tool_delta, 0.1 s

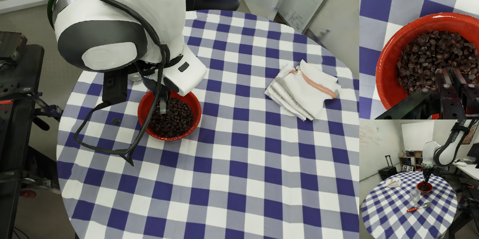R -30 498 283, 0 100 1, -7 -1 100, 7. Camera 577, 2 90 44, 100 -2 0

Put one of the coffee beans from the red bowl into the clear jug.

R500503490500500500493
